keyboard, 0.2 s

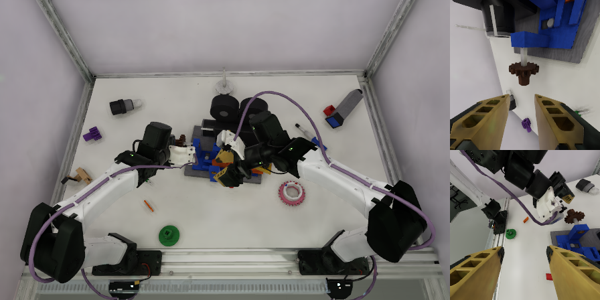R -32 750 370, -88 48 -6, 7 26 96, 60. L -192 832 490, 8 73 68, -9 69 -72, 36. Camera 966, -2 87 49, 100 2 0

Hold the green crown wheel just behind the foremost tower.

R> a3 f14 s24 i2 q4 j3 x1
